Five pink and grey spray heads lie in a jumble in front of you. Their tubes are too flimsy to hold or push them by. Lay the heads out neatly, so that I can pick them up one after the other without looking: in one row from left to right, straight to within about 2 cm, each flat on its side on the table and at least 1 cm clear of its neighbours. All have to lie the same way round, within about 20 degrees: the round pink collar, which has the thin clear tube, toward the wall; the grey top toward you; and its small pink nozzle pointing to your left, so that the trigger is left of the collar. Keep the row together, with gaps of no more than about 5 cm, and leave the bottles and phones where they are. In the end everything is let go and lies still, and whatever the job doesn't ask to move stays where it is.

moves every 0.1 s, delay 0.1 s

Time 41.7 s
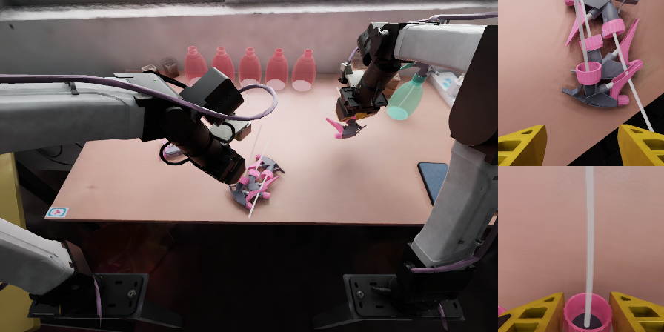C554 R570621379495598521599502513031 L487611331530592525579491439049

R516539493493510498490 L510495505502500497500
R512537494494506497490 L509496505
R508535494494504497490 L508496504
R506533494495502497490 L507497504
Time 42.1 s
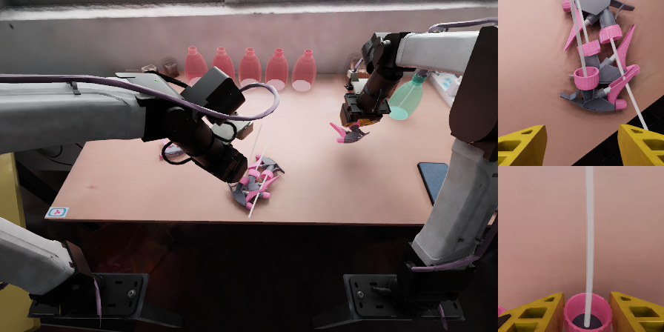C554 R573625378496598519600502507031 L487610332531592526579491439049

R505533494495502498490 L506499502
R505532492495501497490 L503501500
R505532493495501497490 L501501499
R505532493494501497490
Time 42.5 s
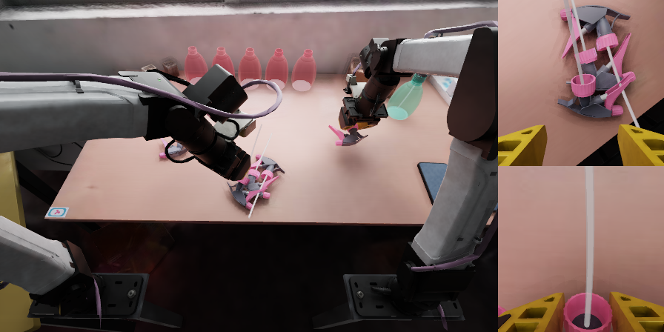C554 R573629379497598520600502506031 L489609332532591527579490439049

R505530493494501498490
R505527492494501498490
R505524491494501498490
R505523491494501497490
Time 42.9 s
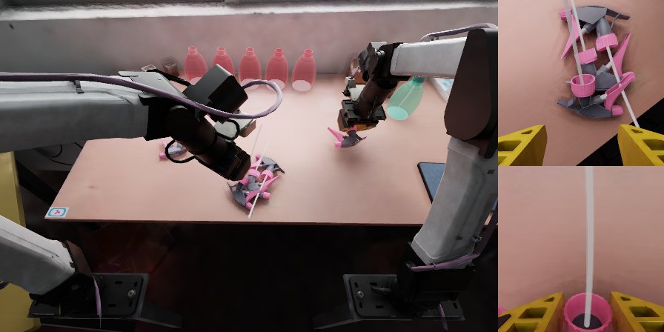C554 R573631379497598520600502506031 L489609332532591527579490439049

R505523490494501497490
R504520491495501498490
R503512494497501499490
R502503499
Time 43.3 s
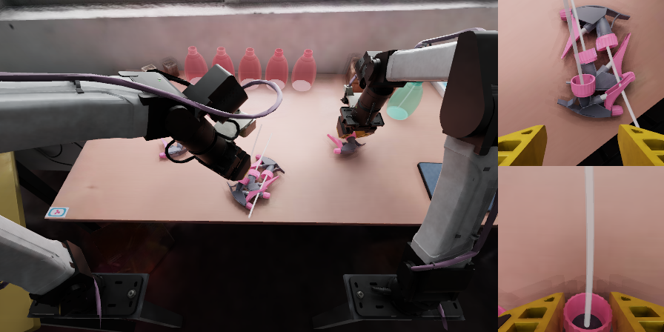C554 R574637376498599515600501505031 L489609332532591527579490439049

R501499501
hold
hold
hold
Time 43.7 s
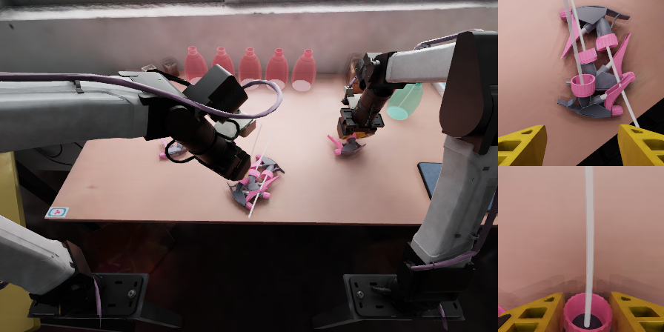C554 R574637377499599515600501505031 L489609332532591527579490439049

hold
R500499499500500500514 L506514503498499503500
R500498500500500500512 L511527507496498506500
R500498500500500500511 L515537510495498508500
L513540512496497508500
R500498501 L512538513498497506500
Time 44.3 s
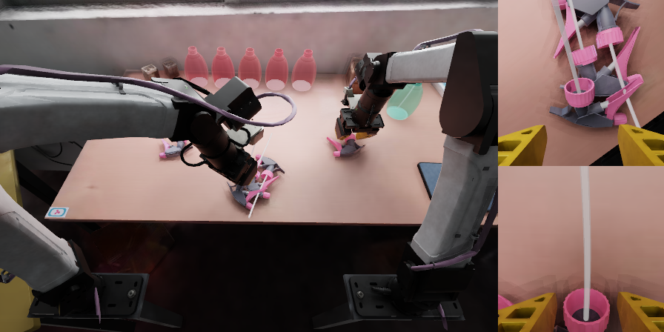C554 R574637377499599515600501505043 L492619334525594521580492440049

R500498501 L508524512500497503500
R500498501 L506519510
R500498501 L506514510
R500492501 L505513509
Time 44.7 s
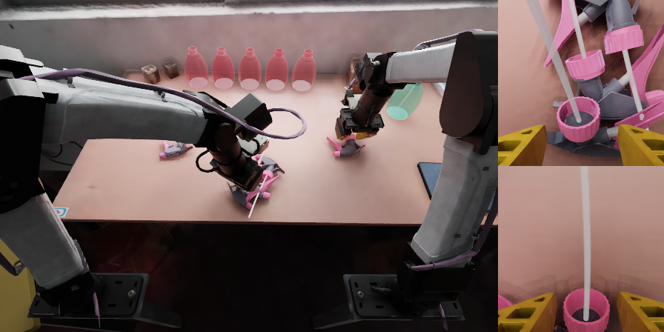C554 R574637377499599515600501505043 L495628336521596520581494441049

R500485500 L503514507
R500475500 L500509505
R500464500 L499506503
R500454500 L497505502
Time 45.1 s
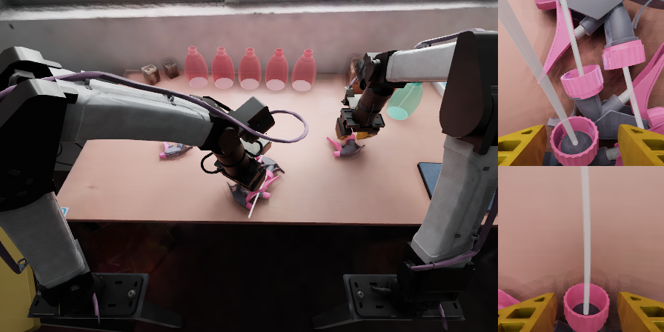C554 R574634376499599514600501505043 L497630337522595521581494441049

R500451498 L496506501
R500456495 L496506501
R499470494 L495506501
R500476492 L495506500
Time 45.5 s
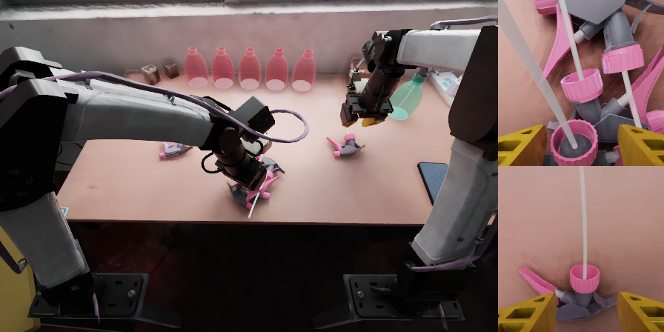C554 R574622377499599517600501505043 L497630338522595521581494442049

R499478493 L496505499
R499476495 L496504499
R499475497 L497502499
R499476497 L498501500
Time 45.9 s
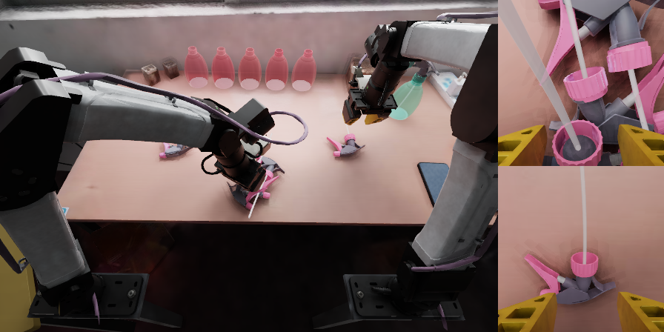C554 R574619375499599514600501505043 L496632338521595521581495442049

R499478497
R499479498
R499479498
R499481498
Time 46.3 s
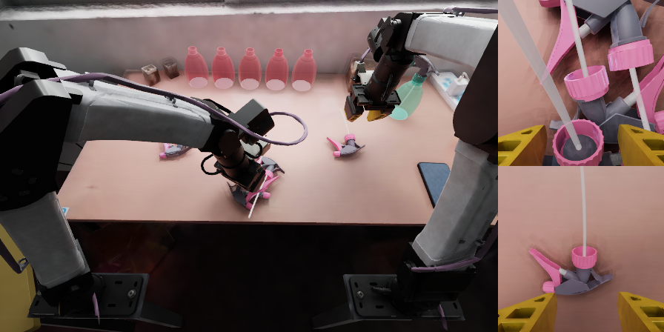C554 R574616375499599514600501505043 L496632338521595521581495442049

R499483499
R499486499
R499487500
R499488500
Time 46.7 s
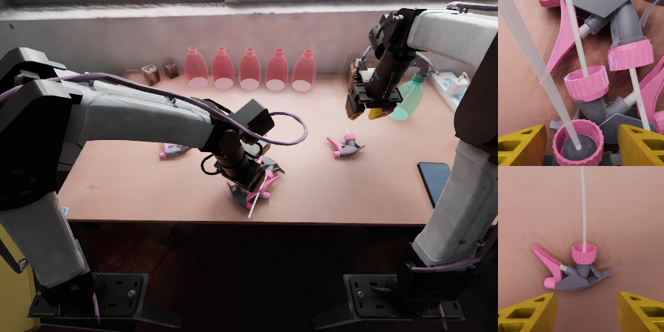C554 R574615374499599514600501505043 L496632338521595521581495442049

R499488501
R499489501
R500492501
R500497500
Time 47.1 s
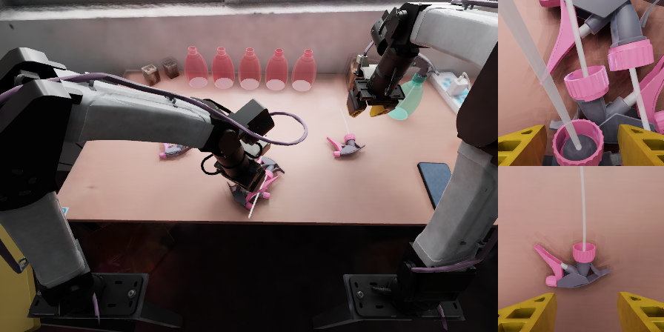C554 R574611375499599516600501504043 L496632338521595521581495442049

hold
R500502500
R500502500
R500502500
R500502500
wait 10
R500502499
R500502499
R500502499 L501500500500500500460
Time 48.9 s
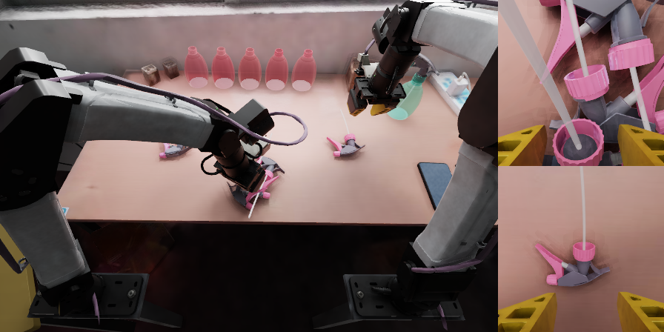C554 R574611374499599516600501504043 L496632338521595521581495442049

R500502499 L501500500500500500460
R500502499 L501500500500500500471
L500500500500500500471
L500500500500500500471
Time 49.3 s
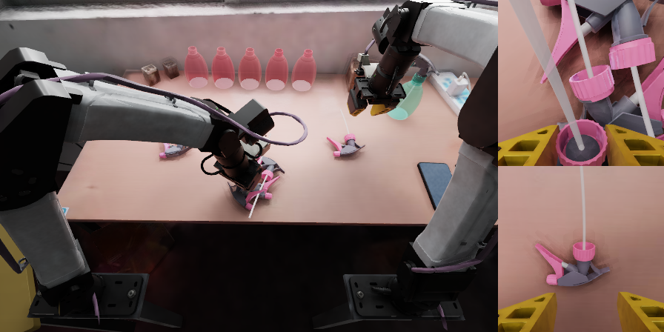C554 R574611374499599516600501504043 L496632338521595521581495442030

L501491500
L501483500
L501466501
L503451503
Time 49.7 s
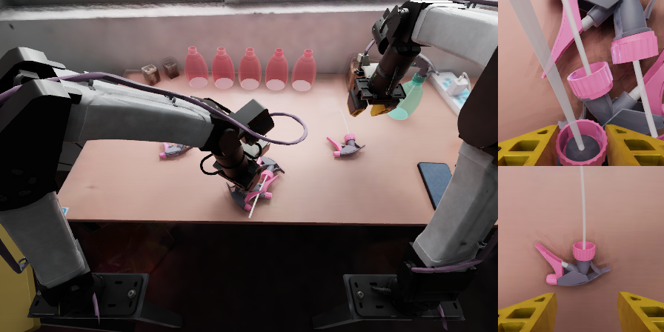C554 R574611374499599516600501504043 L495631337519596520581496442030

L503435503502500497490
L501426501502500497490
L499442499
L496465496
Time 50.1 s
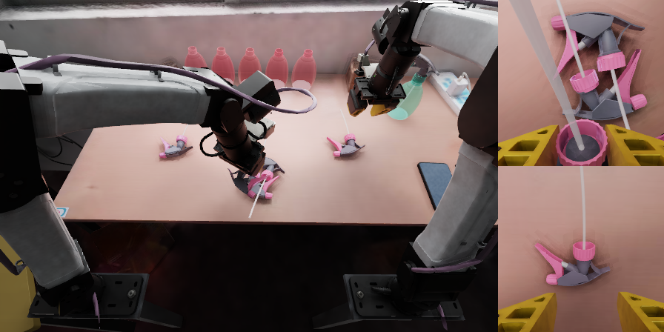C554 R574611374499599516600501504043 L498613339522595522581495442030

L493485494
L495491496
L498490499
L500489500
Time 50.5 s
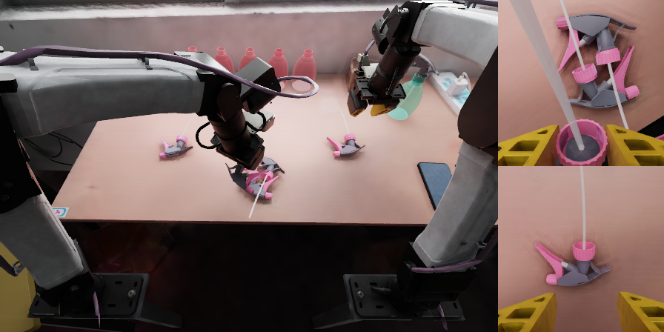C554 R574611374499599516600501504043 L496612338519596519581496442030

L501489501502500498490
L502489501502500498490
L502491502502500498490
L502494502
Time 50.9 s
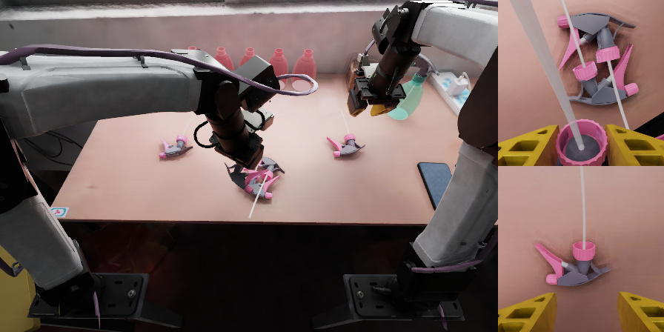C554 R574611374499599516600501504043 L496610338520596520581495442031

L502497501
L502499501
hold
hold
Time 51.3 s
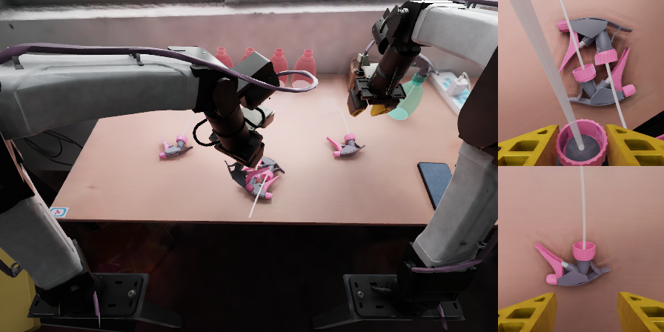C554 R574611374499599516600501504043 L496609338520596521581495442031

hold
hold
R487492495498501506540 L499497504501501493490
R475484491496502512540 L496493507502502486490
R472481490496502515533 L495492508502502485490
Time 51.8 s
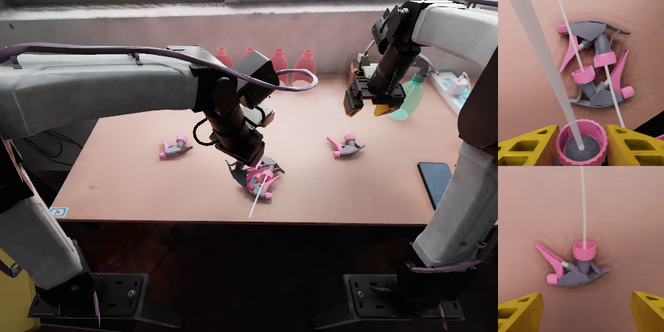C554 R574611374497599515600502504072 L496608338523595521581493442031

R464474489496502518513 L495491509502503482490
R459471485495503521506 L500491510502505480490
R462472485495503519500 L500496507501505482490
R460469484495503520500 L501493508502505481490
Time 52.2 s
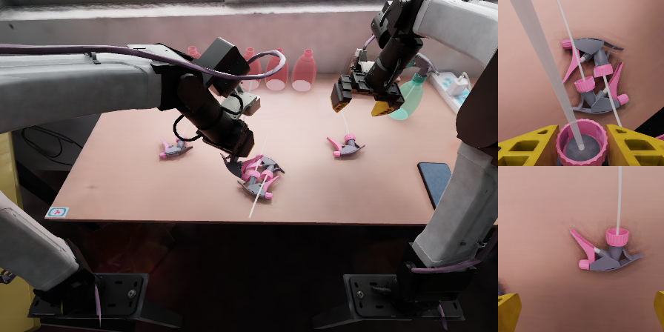C554 R564606370480598510598520500094 L492604342541588523579479442031

R458466483495503521500 L503491508503506479490
R461466485496503520500 L503492506502506481490
R460463484495503521500 L502490508503506480490
R459460483495503522500 L503488508503506478490
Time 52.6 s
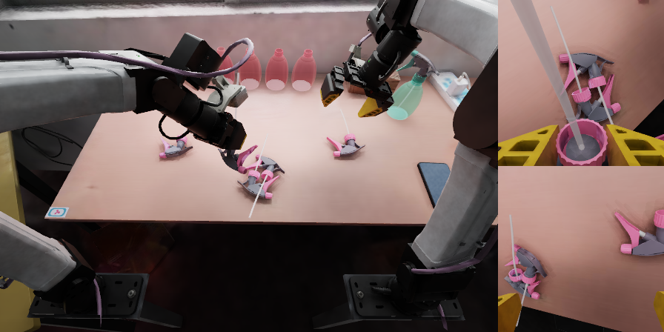C554 R553601367465593504593536495094 L491602345556579524573466441031

R462461484495503520500 L502490506503506480490
R460461482495502521500 L502488507503506479490
R458459481494502522500 L503486507504507477490
R462460482495502521500 L503487506504506479490
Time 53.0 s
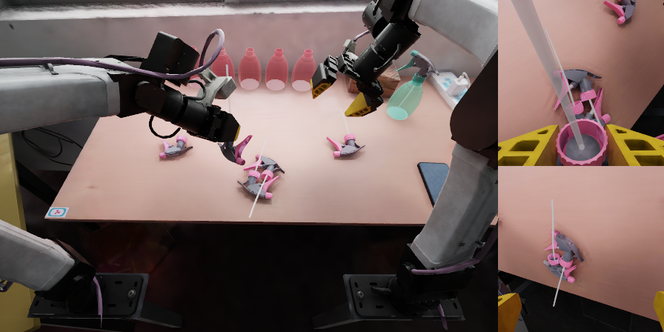C554 R544596364451587500587549490094 L489599348568569524566455440031

R460457482495502521500 L502485506504506478490
R459455481494503522500 L503483506505507477490
R462455482495502521500 L501484505504506478490
R461453481495502522500 L501483506504506478490
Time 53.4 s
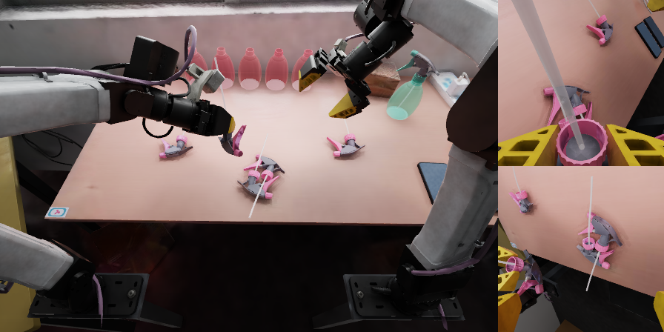C554 R534590360437577494577562483094 L488597351580554524556445437031

R460451481495502523500 L501481505504506476490
R464453482496502521500 L501483505504506478490
R461454481495501522500 L500485505503506478490
R460456482494501523500 L500485506503506478490
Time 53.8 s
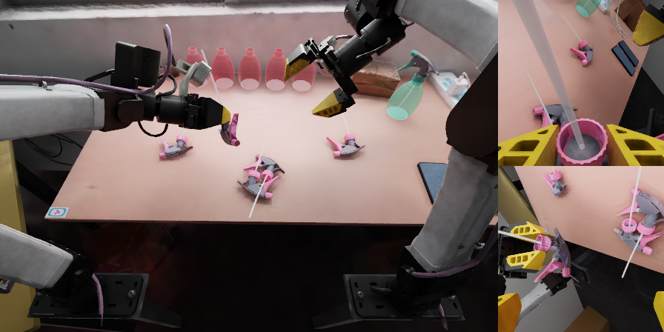C554 R522581355424564490564573476094 L486591354591534524541437434031

R463461483494501521500 L500490505502506480490
R463468485495501519500 L499493504502506483490
R466473487497501516500 L500493502502505485490
R468476489499501514500 L499493501502505486490
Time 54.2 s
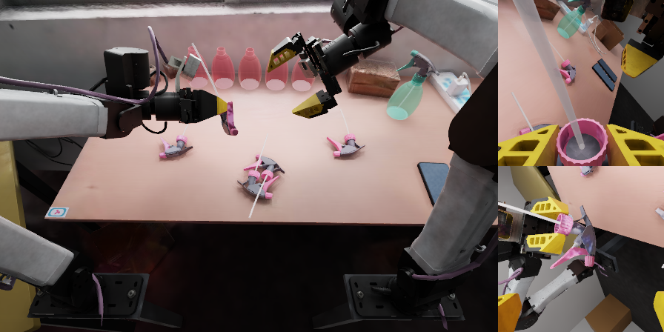C554 R512577352416552486554578469094 L486588357595520523530432433031

R472477491501500513500 L499496500502504488490
R479477495502500511500 L499499500501504491490
R487477497504500509500 L498498501501504490490
R493477497504500508500 L497498503501503488490
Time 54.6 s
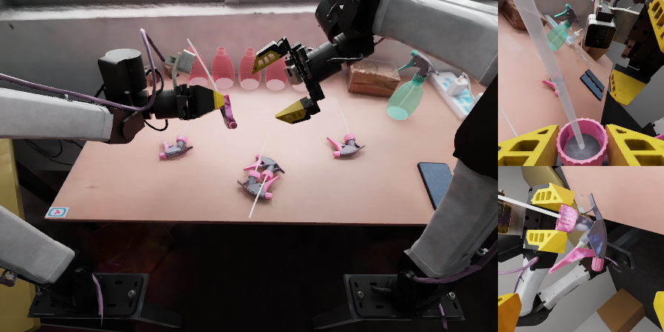C554 R504577350412546486548580464094 L485584358598507521520431431031

R496479495504499506500 L497500502501503489490
R497479494504498506500 L499500501501503490490
R497479494504498506500 L502497500502503492490
R497479494504498506500 L503497501502502492490
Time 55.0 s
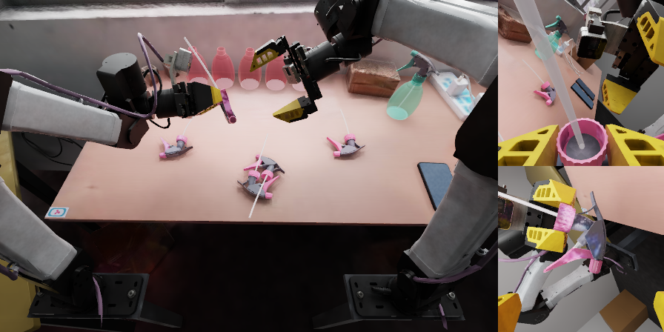C554 R504576350412545486547581464094 L485583360598498520512429430031

R498481494504498505500 L504499502501502492490
R498486496504499503500 L503500501501502494490
R498492498502499502500 L502501500501501496490
R499497501
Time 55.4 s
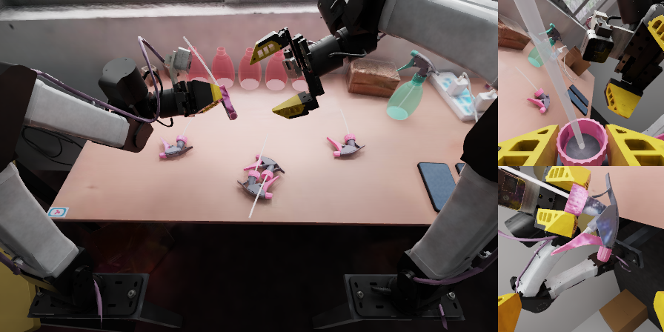C554 R503572348410542486544584467094 L486583361598493519508428431031

L501501499
R500501502 L502503499
R500503502 L502505499
R500503501 L502505500
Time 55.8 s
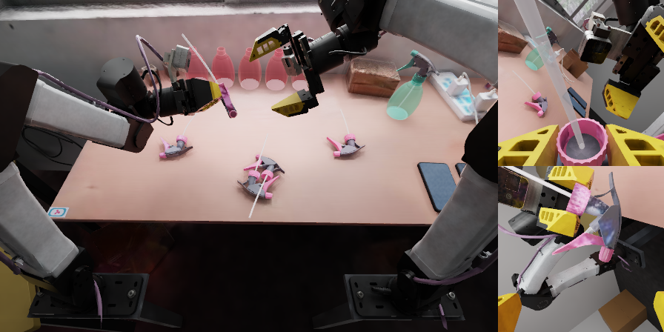C554 R503571348410541486543584468094 L486581361598491519507429429031

R500503501 L501505500
R500503501 L500503500
R500503501
R500503501
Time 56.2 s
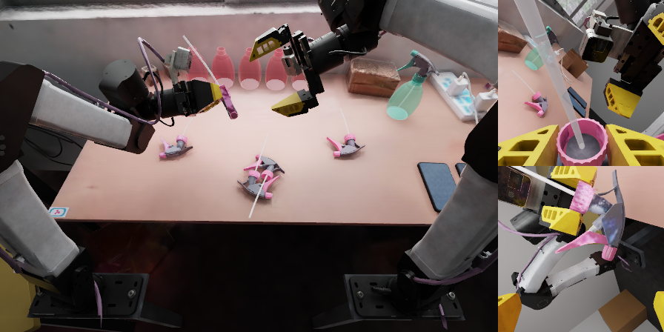C554 R503571348410541486543584468094 L486582361598490519506430429031

R500503501 L500502499
R500503501 L500502499
R500503501 L500502500
R500503501 L500502500
R500503501 L500502499
R501502501
